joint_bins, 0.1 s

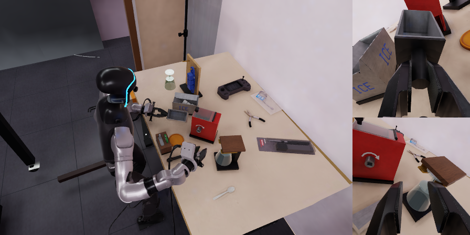R joints 8 -59 -30 -17 42 11 40, 296 -236 191, 83 53 -19, 56 -76 34, 30. L joints 14 10 6 -16 13 -22 -30, 245 108 63, 85 -52 -9, -50 -73 -46, 17. Camera 29 -636 965, 23 60 -77, 93 -36 0

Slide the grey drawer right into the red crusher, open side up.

128 128 128 128 128 128 128 95 120 128 127 131 114 156 120 0
